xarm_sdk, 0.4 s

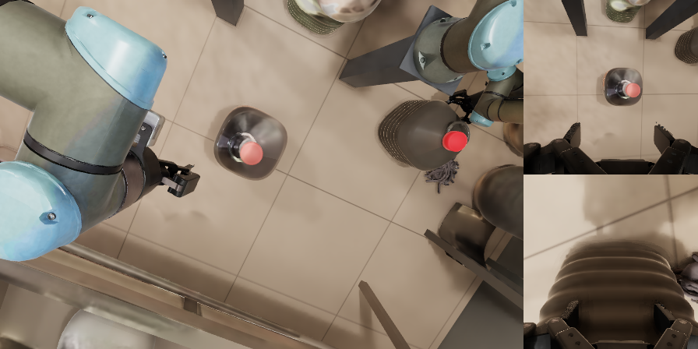R 9 -728 151, -54 23 -81, -40 -91 0, 88. L -461 170 988, 0 -12 -99, 0 -99 12, 87. Camera -314 85 1531, -18 -14 -97, 43 -90 5
right.set_servo_cartesian([9.3, -728.2, 151.5, 179.7, 35.8, -24.0])
right.set_gripper_position(849)
left.set_servo_cartesian([-460.6, 169.7, 988.2, 173.3, 0.2, 0.0])
left.set_gripper_position(845)

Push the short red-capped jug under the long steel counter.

right.set_servo_cartesian([-7.5, -721.5, 154.9, 180.2, 37.4, -23.7])
right.set_gripper_position(850)
left.set_servo_cartesian([-460.5, 169.9, 988.0, 173.3, 0.1, 0.0])
